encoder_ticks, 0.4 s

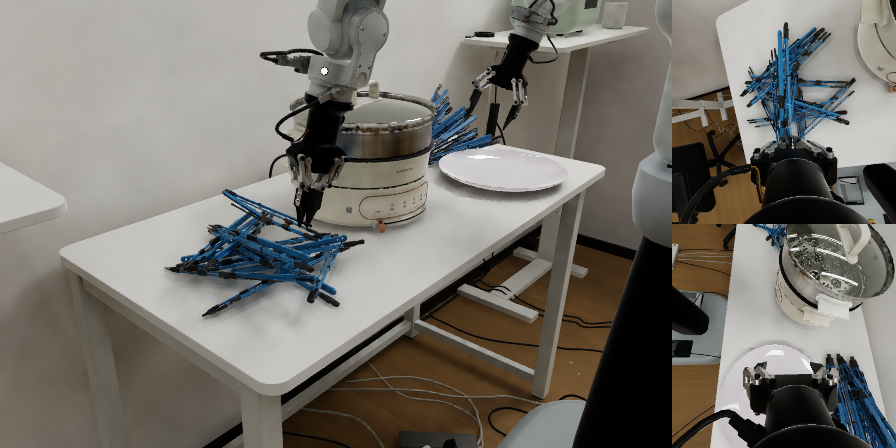R joints 49 29 -107 96 38 -13 -39, 493 -266 156, 20 32 -93, 98 -3 20, 88. L joints -62 -62 140 -100 -145 25 -20, 456 356 123, 9 19 -98, -21 -96 -21, 12. Camera -132 948 483, 61 -69 -40, -75 -66 0
2611,2382,825,3136,2475,1903,1602,88,1346,1341,3641,911,397,2330,1816,12

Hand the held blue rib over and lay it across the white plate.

2611,2382,825,3136,2475,1903,1602,88,1330,1342,3644,905,393,2336,1815,0
